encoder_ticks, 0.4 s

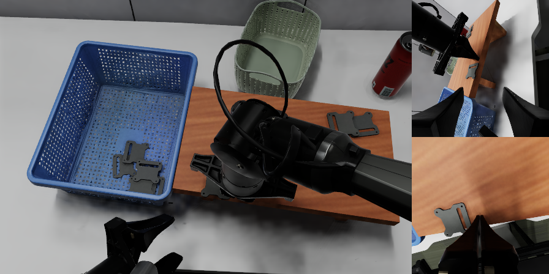R joints 54 103 -76 -8 65 75, 217 -32 131, 12 -4 -99, -28 -96 0, 0. L joints -93 72 -7 -72 -52 87, 127 68 150, 67 -62 -41, -63 -19 -75, 57. Camera -2 11 691, 48 2 -88, 5 -100 0
2667,3225,1186,1958,2784,2903,0,994,2868,1967,1233,1460,3040,57

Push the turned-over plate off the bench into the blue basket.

2716,3281,1098,1903,2790,2969,0,879,2854,1951,1091,1427,2469,58
